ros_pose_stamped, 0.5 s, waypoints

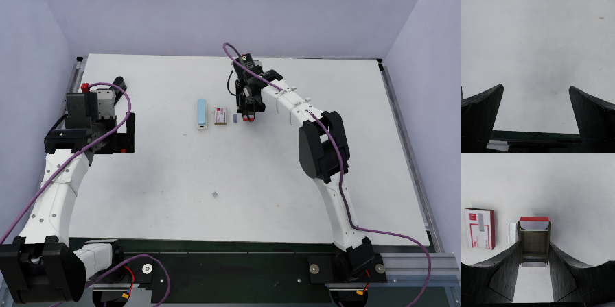R 502 -57 56, 53 7 -85, 7 -100 -3, 39. L 294 315 175, 64 1 -77, 1 -100 0, 94. Camera -175 12 948, 49 -1 -87, 0 -100 1
right_pose: {position: {x: 0.5016, y: -0.0570, z: 0.0556}, orientation: {x: -0.960, y: -0.030, z: -0.276, w: 0.025}}
right_gripper: {position: 0.0390}
left_pose: {position: {x: 0.2942, y: 0.3154, z: 0.1750}, orientation: {x: -0.941, y: -0.006, z: -0.340, w: 0.005}}
left_gripper: {position: 0.0941}

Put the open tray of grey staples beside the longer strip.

right_pose: {position: {x: 0.5117, y: -0.0634, z: 0.0520}, orientation: {x: -0.962, y: -0.012, z: -0.273, w: 0.014}}
right_gripper: {position: 0.0328}
left_pose: {position: {x: 0.2944, y: 0.3155, z: 0.1748}, orientation: {x: -0.940, y: -0.006, z: -0.340, w: 0.005}}
